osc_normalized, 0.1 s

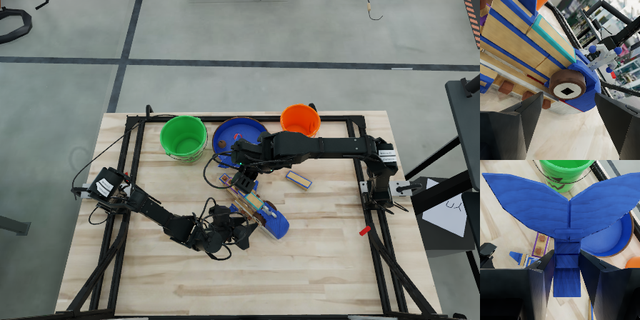R 71 -5 216, 34 36 -87, 84 -53 11, 26. L -84 -10 94, 38 -85 -36, -50 -51 70, 59. Camera -297 9 1021, 43 1 -90, -1 -100 -2

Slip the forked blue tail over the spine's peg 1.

[0.034, 0.017, -0.003, 0.025, 0.018, -0.070, 0.70, 0.000, 0.000, 0.000, 0.000, 0.000, 0.000, -0.45]
